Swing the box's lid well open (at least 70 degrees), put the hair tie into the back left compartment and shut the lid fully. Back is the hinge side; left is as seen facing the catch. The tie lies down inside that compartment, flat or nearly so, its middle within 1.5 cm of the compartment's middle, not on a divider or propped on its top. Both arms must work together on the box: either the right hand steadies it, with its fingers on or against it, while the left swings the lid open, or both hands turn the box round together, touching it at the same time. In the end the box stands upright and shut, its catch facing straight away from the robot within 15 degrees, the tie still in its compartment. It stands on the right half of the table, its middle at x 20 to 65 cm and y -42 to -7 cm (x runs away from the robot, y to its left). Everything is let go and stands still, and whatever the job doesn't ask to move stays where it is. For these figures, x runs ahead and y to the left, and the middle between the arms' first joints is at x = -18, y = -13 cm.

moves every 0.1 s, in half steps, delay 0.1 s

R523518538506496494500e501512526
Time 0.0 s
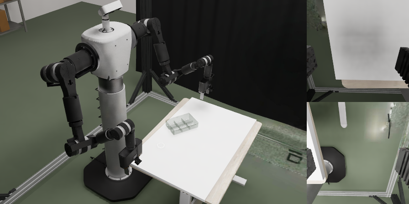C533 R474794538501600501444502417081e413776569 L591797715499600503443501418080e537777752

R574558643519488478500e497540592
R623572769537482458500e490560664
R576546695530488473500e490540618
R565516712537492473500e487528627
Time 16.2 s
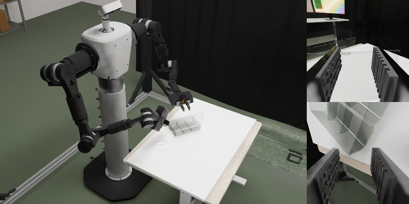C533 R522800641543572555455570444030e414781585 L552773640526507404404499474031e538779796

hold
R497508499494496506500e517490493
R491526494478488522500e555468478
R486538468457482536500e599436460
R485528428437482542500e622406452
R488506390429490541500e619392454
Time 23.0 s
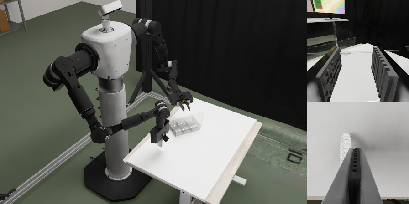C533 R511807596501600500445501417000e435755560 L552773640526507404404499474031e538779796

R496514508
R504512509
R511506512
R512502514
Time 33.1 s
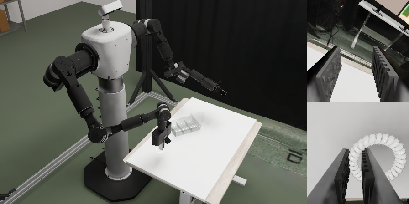C533 R513802585501600500444500417012e435751555 L614758662580532449465455418031e550773777

L508494504499496506500e504496492
hold
hold
hold
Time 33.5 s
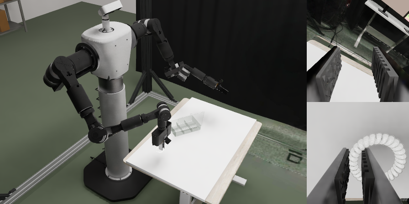C533 R513802585501600500444500417012e435751555 L616757663580535452470453417031e551772774

hold
L497506499499498503500e499502498
L491522497498498511500e499500491
L481540489495496525500e500500483
L469558487496492537500e502498470
L452568482496490544500e500498461
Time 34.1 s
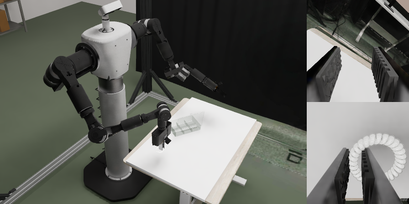C533 R513802585501600500444500417012e435751555 L613764663576545453480448417031e551772772

L435576479497488550500e501496456
L418580478504488555500e501494448
L401576482506488556500e499492445
L387566487511486555500e499490445
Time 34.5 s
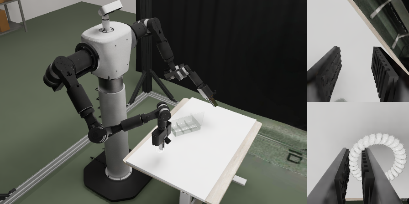C533 R513802585501600500444500417012e435751555 L598782660557572461510447416031e551771763

L377558493515488555500e500488442
L375542500519492550500e499486445
L376528509523494545500e498486446
L385514515524494539500e497486449
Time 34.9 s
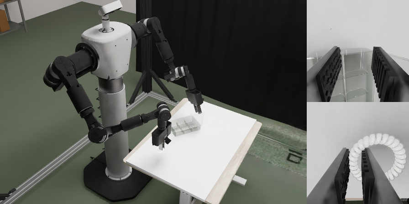C533 R513802585501600500444500417012e435751555 L571794661526594477536468412031e551769752

L399504518524496532500e498486453
L415496521524500525500e496486459
L436492519519500518500e498488468
L451490514513500513500e499492477
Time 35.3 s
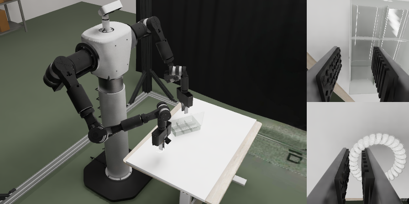C533 R513802585501600500444500417012e435751555 L551795666504600495543494410031e550766743

L472492509507502507500e498494487
L491496501e499498496
hold
hold
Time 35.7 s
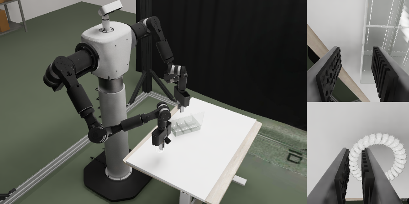C533 R513802585501600500444500417012e435751555 L546794667500600500542500409031e550765741

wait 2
L501512497
L498522494
L498526494
L498526494502502499500e475518495
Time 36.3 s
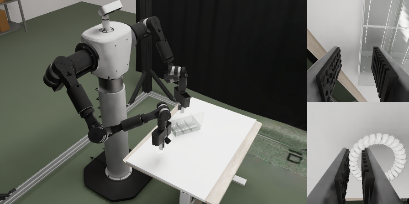C533 R513802585501600500444500417012e435751555 L546796666500600500543500410031e549766740

L497526492e469522494
L492526491499502503500
L496524493
L500526493
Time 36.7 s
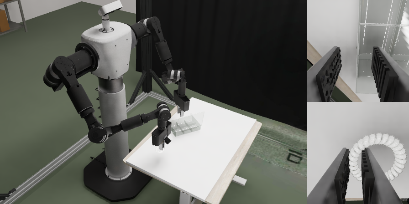C533 R513802585501600500444500417012e435751555 L546801664500600500541500409031e545768740

L499526496e474518498
L498526501e471522500
L493526500
L497524499
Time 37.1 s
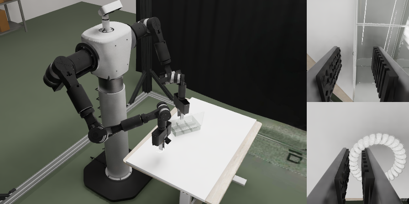C533 R513802585501600500444500417012e435751555 L546806663500600500541500409031e542771740

L498516501
L499514503
L501516502e478514500
L500514500e477514498
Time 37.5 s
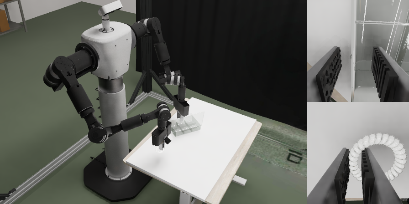C533 R513802585501600500444500417012e435751555 L546810663500600500541500409031e541772741

L494514499
L498514501
L501508502
L500502500500502500494
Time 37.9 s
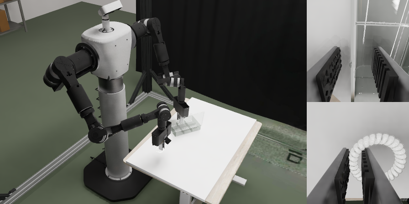C533 R513802585501600500444500417012e435751555 L545812663500600500541500409031e538774741

L500500500500502500494e491504497
L500500500500500500487e491504497
L497502499500500500487
L500500500500500500489
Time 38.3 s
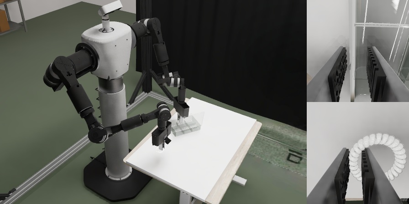C533 R513802585501600500444500417012e435751555 L546813663500600500540500408018e537775741

L500500500500500500491
L500500500500500500493
L500500500500500500495
hold
